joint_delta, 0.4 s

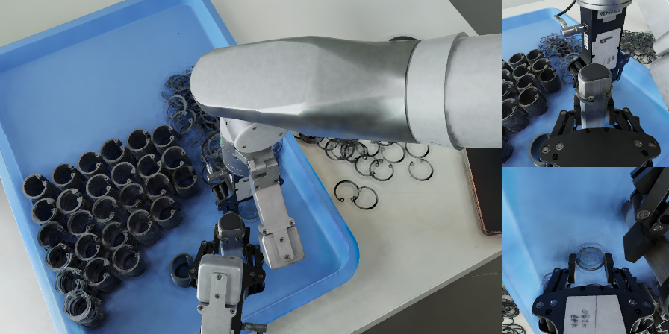R joints 94 8 -123 -68 -5 -36 53, 451 -32 19, -1 0 -100, -9 100 0, 34. L joints -31 39 92 -114 -43 -7 58, 389 7 67, 91 -35 -24, -36 -93 0, 28. Camera 134 57 801, 42 -12 -90, -28 -96 0

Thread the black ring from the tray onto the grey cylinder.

R600538550434599484603487 L500500500500500500500472
